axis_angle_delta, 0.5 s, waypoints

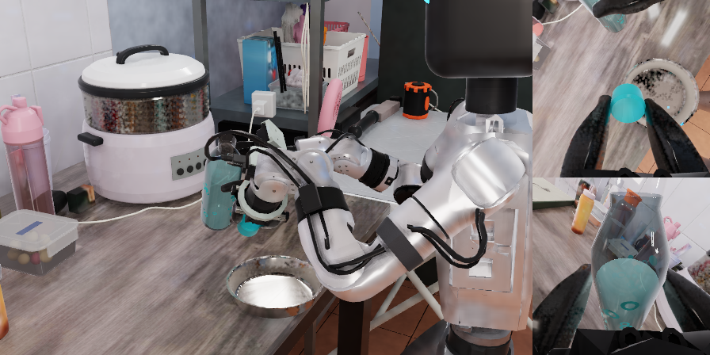R 419 -96 196, 90 42 -11, 41 -76 51, 67. L 329 33 168, 41 -53 -74, -90 -36 -24, 34. Camera 49 831 597, 28 -88 -39, -95 -30 -1

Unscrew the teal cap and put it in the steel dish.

right position: -1.4 -2.8 1.1; rotation: 0.82 0.46 -0.35 21.5; gripper: 4.8
left position: -3.1 -1.4 -6.3; rotation: -0.05 0.96 0.26 7.6; gripper: 1.4
